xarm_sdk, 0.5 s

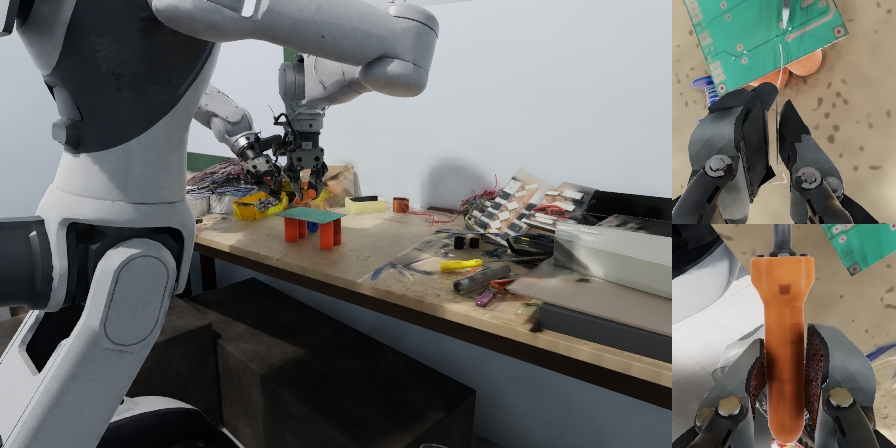R 305 -70 144, 2 6 -100, 93 -37 -1, 21. L 361 122 110, 7 -72 -69, -96 15 -25, 0. Camera -342 -875 381, 65 71 -28, 74 -68 0
right.set_servo_cartesian([304.5, -69.9, 144.4, -179.6, -3.4, 68.5])
right.set_gripper_position(146)
left.set_servo_cartesian([360.6, 121.9, 109.8, -160.0, -42.6, -112.8])
left.set_gripper_position(3)

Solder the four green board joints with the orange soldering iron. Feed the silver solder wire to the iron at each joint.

right.set_servo_cartesian([306.5, -74.4, 134.2, -179.7, -3.2, 68.3])
right.set_gripper_position(0)
left.set_servo_cartesian([359.5, 116.9, 100.7, -160.1, -42.5, -112.8])
left.set_gripper_position(0)
